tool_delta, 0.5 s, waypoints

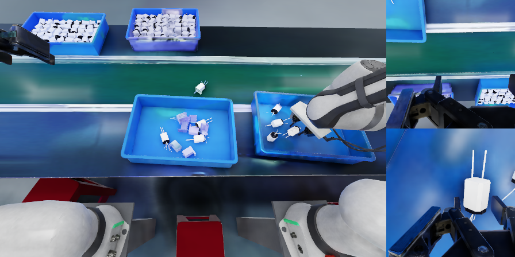R 457 630 328, -1 100 0, -51 -1 86, 46. L -351 269 305, -2 90 44, -100 -2 -2, 88. Camera 655, 2 89 46, 100 -2 0

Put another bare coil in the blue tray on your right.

R502499499500500500501 L500500500500500500501
